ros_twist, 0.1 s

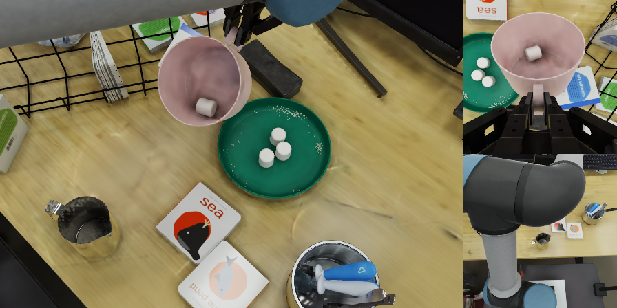R 619 -10 199, -16 11 -98, -5 99 12, 12. Camera 284 -315 704, 33 31 -89, 69 -73 0

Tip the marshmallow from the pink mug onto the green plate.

twist: {linear: {x: 0.108, y: -0.058, z: 0.010}, angular: {x: 0.00, y: -0.94, z: 0.53}}
gripper: {position: 0.000}
